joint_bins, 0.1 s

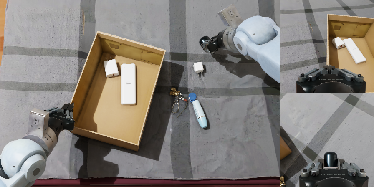R joints 35 59 -98 68 105 -31 -3, 672 -171 85, 37 24 -90, 55 -83 1, 36. L joints 55 -22 4 -120 -76 27 -27, 468 234 107, 67 -23 -71, -29 -96 3, 3. Camera 115 40 1234, 32 0 -95, -1 -100 0

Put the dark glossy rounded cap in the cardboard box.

132 130 122 128 133 132 127 56 128 128 128 128 128 128 128 0
